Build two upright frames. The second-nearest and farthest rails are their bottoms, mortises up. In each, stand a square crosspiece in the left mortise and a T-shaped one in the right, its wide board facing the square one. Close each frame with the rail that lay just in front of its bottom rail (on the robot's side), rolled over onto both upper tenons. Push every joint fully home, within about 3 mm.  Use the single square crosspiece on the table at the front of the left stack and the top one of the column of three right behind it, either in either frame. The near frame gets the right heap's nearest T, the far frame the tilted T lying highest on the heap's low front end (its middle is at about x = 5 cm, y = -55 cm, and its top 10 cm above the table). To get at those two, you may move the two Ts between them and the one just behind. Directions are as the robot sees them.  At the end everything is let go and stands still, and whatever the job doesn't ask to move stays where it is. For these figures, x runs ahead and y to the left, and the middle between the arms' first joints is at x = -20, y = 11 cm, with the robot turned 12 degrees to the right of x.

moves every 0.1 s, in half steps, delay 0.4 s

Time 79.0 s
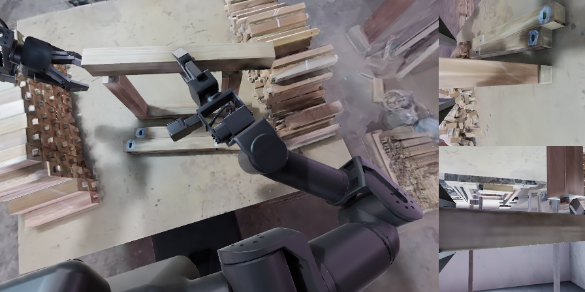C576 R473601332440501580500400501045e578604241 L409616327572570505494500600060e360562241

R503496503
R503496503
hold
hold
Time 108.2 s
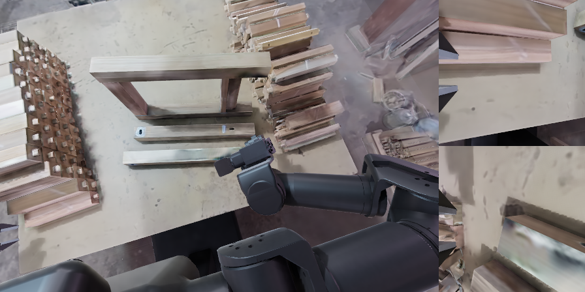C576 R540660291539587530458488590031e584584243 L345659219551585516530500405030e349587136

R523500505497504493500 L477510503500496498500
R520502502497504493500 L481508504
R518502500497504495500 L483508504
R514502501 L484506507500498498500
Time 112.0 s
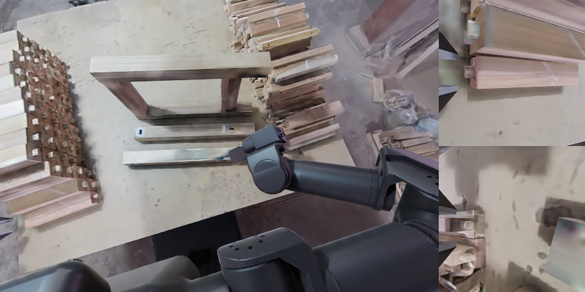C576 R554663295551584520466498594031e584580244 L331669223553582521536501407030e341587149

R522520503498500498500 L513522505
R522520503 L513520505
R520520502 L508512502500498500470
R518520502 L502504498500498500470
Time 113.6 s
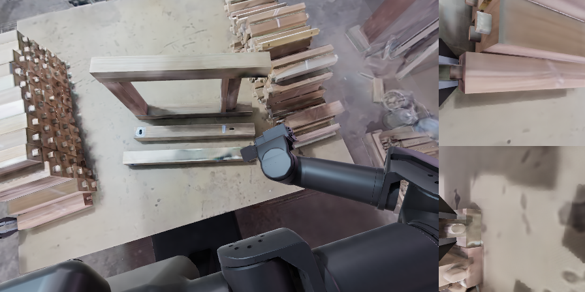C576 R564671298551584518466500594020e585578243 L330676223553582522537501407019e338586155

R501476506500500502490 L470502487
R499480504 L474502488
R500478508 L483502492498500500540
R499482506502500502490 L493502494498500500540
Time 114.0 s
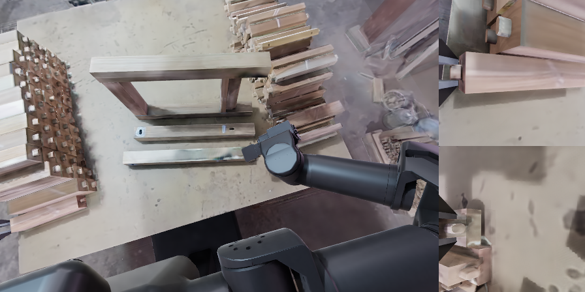C576 R564667298549585518466500594020e585571243 L325676221554582522537501407019e337585159

R501484504 L499502496498500502534e501504494
R503484505 L500500498500500502514
R502488502 L511498506503500495500
R500488502500500502490 L521500509504500491500
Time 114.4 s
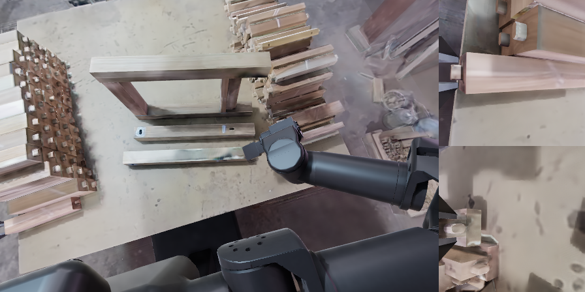C576 R564664298548586517466501594020e585567243 L321676220554581522537500407034e335584164

R500490502 L524506501500502490500
R501488504 L526504502501500488500
R502490502 L525506497500502490500
R502490502 L526508495500502490500
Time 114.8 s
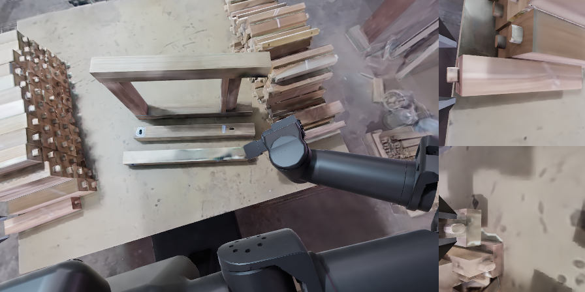C576 R564662298547587516466500594020e585564243 L322676221555580523537501407057e335583165

R502490502502498502490 L525508497500502490500
R500492502 L525506499500500490500
R501492504 L517506498499500494500
R500494502 L507504497500502498460
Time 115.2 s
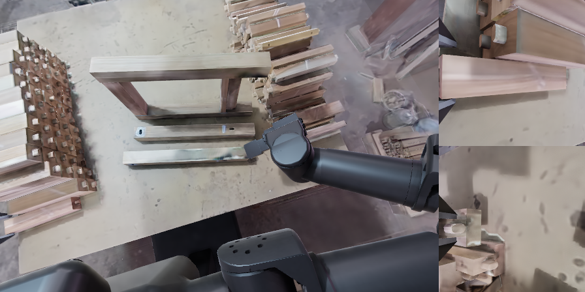C576 R564660298546587516466500594020e585562243 L327675223561574526537502407057e333581173

R502494502 L502500500500500500460
R502492502 L500500500500500500460
R502492502 L500500500500500500460
R502494502 L503494497502502500460
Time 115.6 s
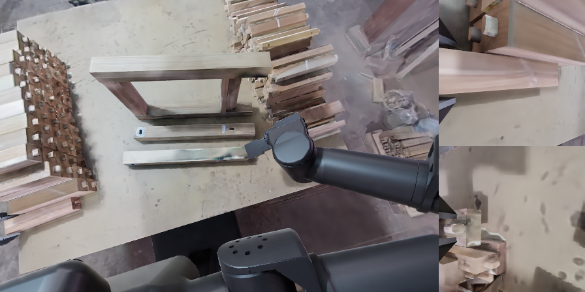C576 R564659298545588517466500594020e584561242 L330676223566571526537500407052e332582177

R502494502 L503486495502504500460
R500494502 L503484495
R500496502 L503484503506502499490
R502496502 L504484501506502499490
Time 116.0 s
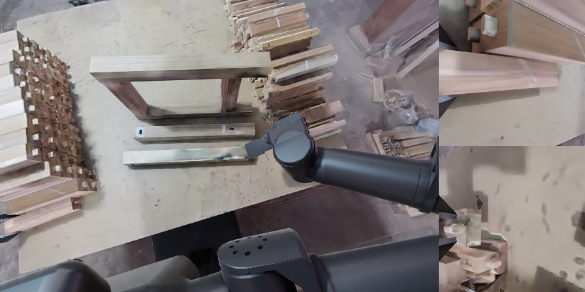C576 R564659298545588517466500594020e584560242 L330676223566571526537500407045e332582177

R502496502 L504486499504502501490
R502496502 L503486503506502501490
L503482513508502500490
L502484509
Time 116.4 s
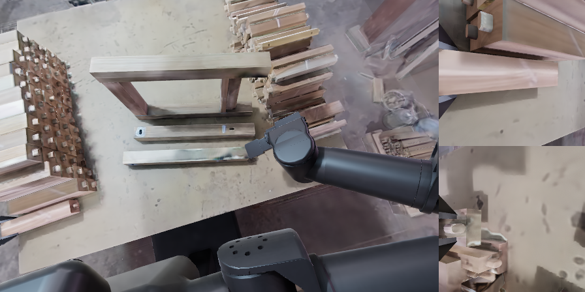C576 R564658298545588517466500594020e584560242 L331674221566571525534501406045e333582171

L503488503
L503488505506500501490
L501488506
L502490502
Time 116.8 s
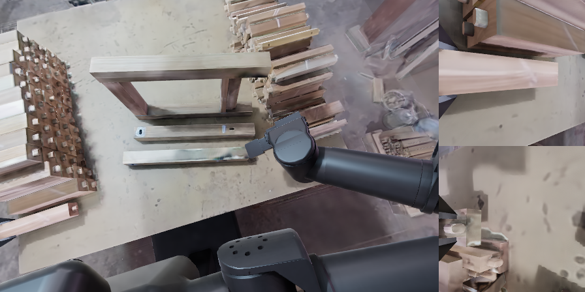C576 R564658298545588517466500594020e584559242 L331672220566571525533503406045e335584165

L502494502
L503494503502502498490
L502492500
L502492500
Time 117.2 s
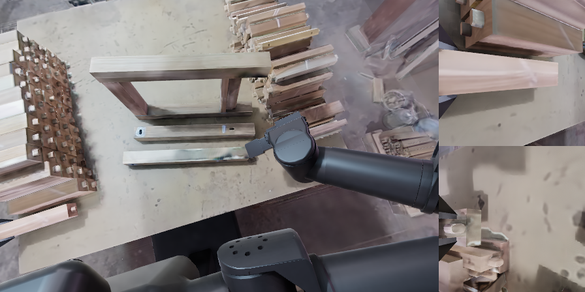C576 R564658298545588517466500594020e584559242 L331670220565571526532505406045e336585160

L500494502504502501490
L502494500
L502494500
L502492500
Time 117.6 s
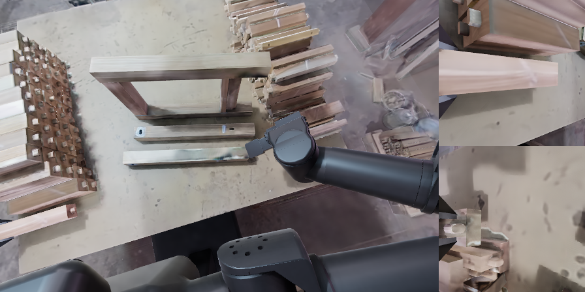C576 R564658298545588517466499594020e584559242 L332669220566571526532505405045e337585160

L502492500
L502492500502502500490
L502494500
L502496502
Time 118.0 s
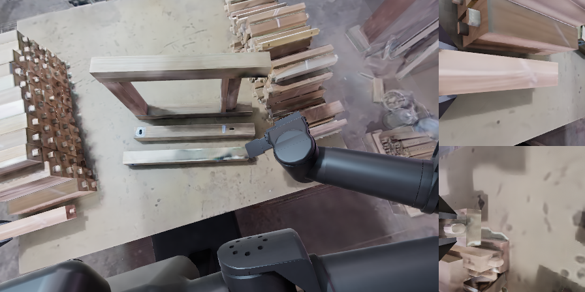C576 R564658298545588517466499594020e584559242 L332669220566571526531506405045e337586158

hold
hold
hold
hold
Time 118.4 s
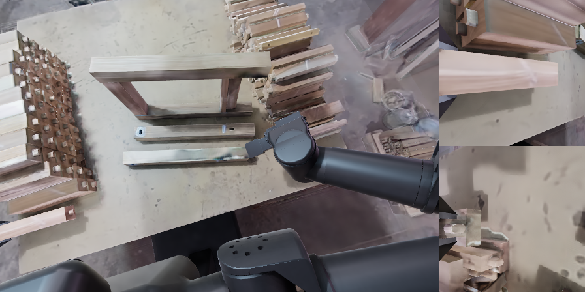C576 R564658298545588517466499594020e584559242 L332668219566571526530507405045e338586157

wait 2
R494492499497504503490 L509490498506508501490
R486484497494506507490 L515482495509516504490
R484478500494506509490 L519478496512518503490
R484478500496506509490 L519476496512518503490
R485478501496506507490 L520478494512518503490
R484478499496504507490 L519478498512518503490
R484480499496504507490 L519480498511518505490
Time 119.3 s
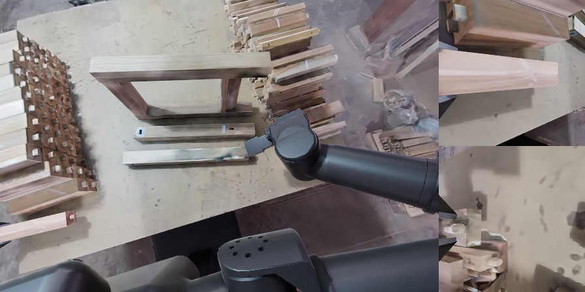C576 R563656297543589513468501595020e584558241 L334665219567571524523511403045e338586156

R484480499494506507490 L520478502512516503490
R476472497492508510490 L531470509518522504490
R470462497491510514490 L540464515521528507490
R469458499492512517490 L541462526523526505490
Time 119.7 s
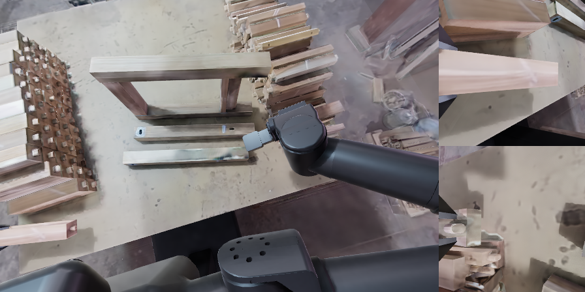C576 R560652297538592508472503596020e584556240 L338661217568570520509519402045e339587154

R471458502492512517490 L540464531523524505490
R475466503493508513490 L531474527518518504490
R480474506496506509490 L523480524514512503490
R481480502496506509490 L520484519512510503490
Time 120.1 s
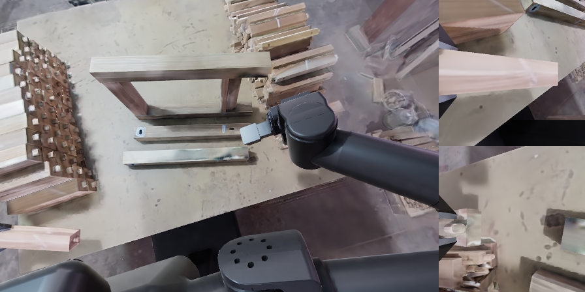C576 R555647295531595500478507597020e585555238 L345656219569571517492530405045e340587152

R482482500496506509490 L520482519512510503490
R480482500495504511490 L518484518510508502490
R479482502495504511490 L520484521510508502490
R481480504495504511490 L520484521512510503490
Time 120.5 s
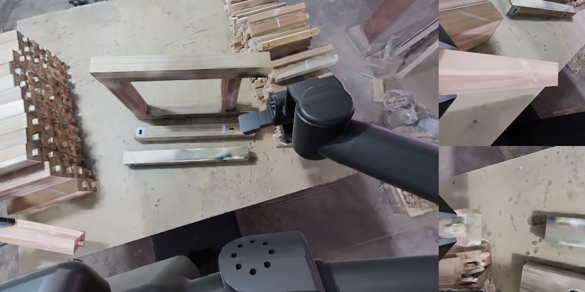C576 R551640295522597493484511598020e585555237 L351651223569571516480540411045e340588152

R481480504495504511490 L520484521512510503490
R481480504495504511490 L520484521510510502490
R479482504495504511490 L520484519510510500490
R479482504495504511490 L520486519510510500490
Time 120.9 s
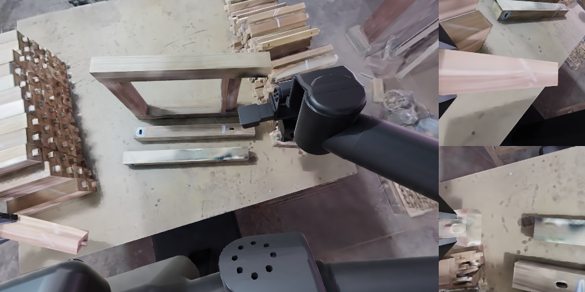C576 R547637295515598489486513598020e585555237 L355648227568571517473546415045e340588153

R479482504495504511490 L521488517510510502490
R479482504497504514490 L523486517510510502490
R476482505497504514490 L522484519512510503490
R480482506497504512490 L522484519512510503490
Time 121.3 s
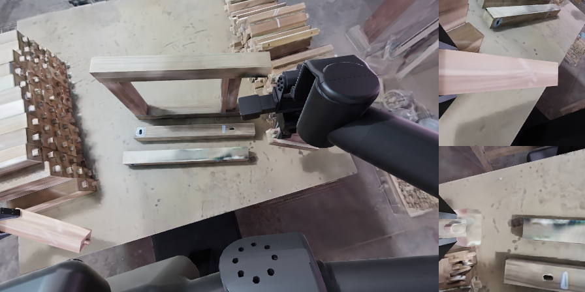C576 R544633295508599486489515598020e585556237 L358645230568571517467551421045e339588155

R478484505495502513490 L521484517510510502490
R478484505497502514490 L521486517510512502490
R478484507497502514490e499498504 L522486519510510500490
R478484507497502514490 L522484519510510500490
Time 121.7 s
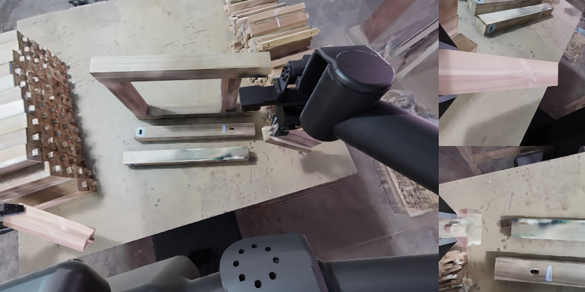C576 R540630296499599483491517598020e586557237 L362643234568571518460556427045e338587156

R480486506497504514490 L521486517510510502490
R478486505497504516490 L521486517510510502490
R478484507497502516490 L521484517510510502490
R478484507497502516490 L521484517510512502490
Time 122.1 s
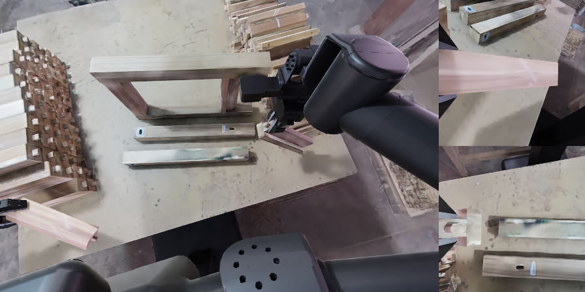C576 R536626297489598481491518598020e586557237 L366640238568571518455560435045e337586159

R478484507497502514490 L521484517510510502490
R478484507499502514490 L521486517510510502490
R476484507499502516490 L523486517510510502490
R477484509498502518490 L521484517510510502490
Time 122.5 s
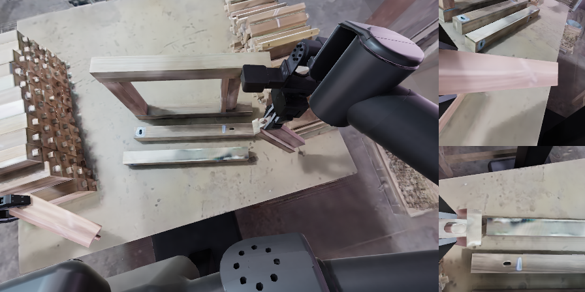C576 R532623298479596479492519598020e586558238 L370637241568571518449564442045e336585162

R477486509498502518490 L521486517510510502490
R479486510499502516490 L520486519510510502490
R479486510500502516490 L521484517508510502490
R477484509500502518490 L521486517508510502490
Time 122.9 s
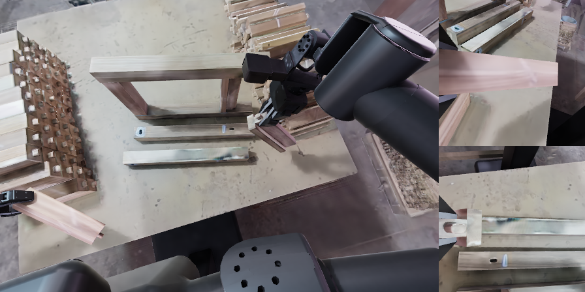C576 R528620299469593479491520598020e586559238 L374634244568571519444566451045e334582165

R480484508500502518490 L521486517510510502490
R481486512502504519490 L519486516510510502490
R481486512502504519490 L520484519510510502490
R481486510502504519490 L520484521510508502490
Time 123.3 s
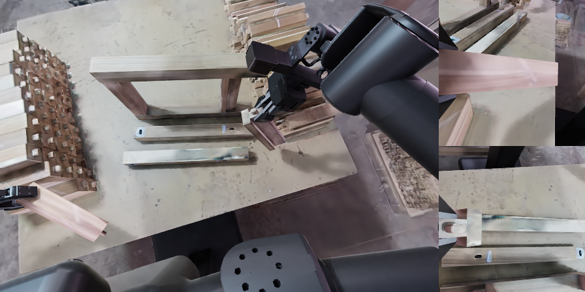C576 R524617301458589479491519598020e586560238 L378632248568571518439568460045e333578169

R481486510504502519490 L520484521510508502490
R483486511504502519490 L518484518510510502490
R485486513504504519490 L518484518512510503490
R485488513506504520490 L520486519510510502490
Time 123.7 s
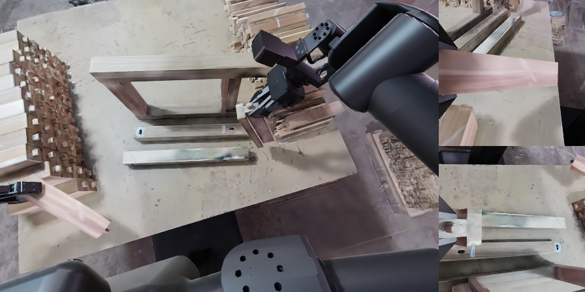C576 R519614304447583482491516598020e586560237 L382629251568571518436570469045e332574174

R485490511506504520490 L520484519510510502490
R487490512504502519490 L520484519510510502490
R487490512504502517490 L520486519510508502490
R487490512504502517490 L520486519510508502490
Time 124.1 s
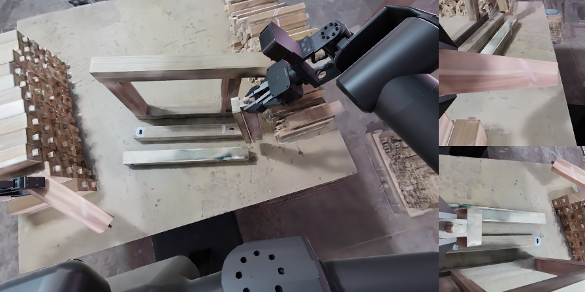C576 R516612306436575486491511599020e586560236 L386626255568571519432571479045e332569178

R488492508505502515490 L521484517510510502490
R490492508505504513490 L520484519510510502490
R488492508503502513490 L520484519510510502490
R490494506503502513490 L520486519510510502490
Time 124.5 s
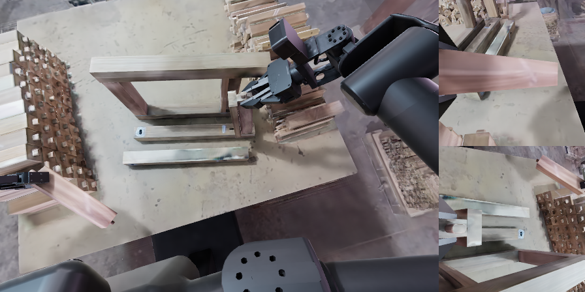C576 R513610309426567490492507599020e587560235 L390623258568571519430570488045e332565182

R490496506503502513490 L520486519510510502490
R493502503500500508490 L520486519512510503490
R495504503 L520486521512510503490
R493504503501500504490 L522486521510510500490
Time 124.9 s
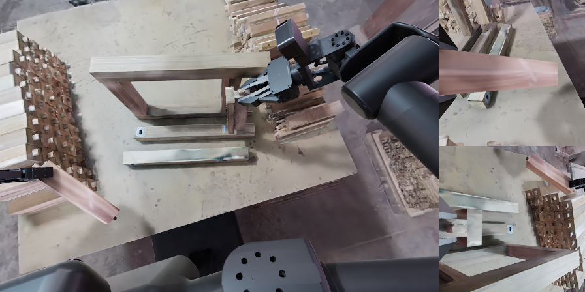C576 R511608310421560493494503600020e587560235 L394621262568571519428569498045e332562186

R496506501 L522486521510510502490
R498508500 L520486521512512503490
R498506500 L520484521512512503490
R496506499 L520486521512510503490
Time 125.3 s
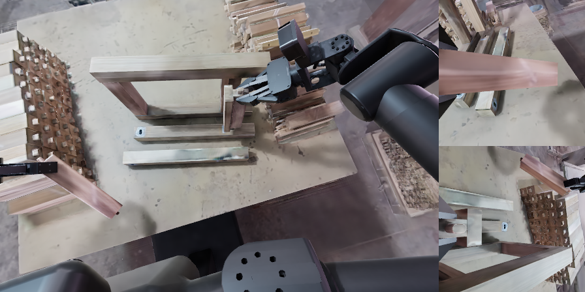C576 R511609311418557495494501600020e587561235 L398618265568571519427568509045e333559190

R496506499 L520486521512512501490
R496506499 L522488521512512501490
R496504499 L520488523512512503490
R496504499 L520486523512512503490
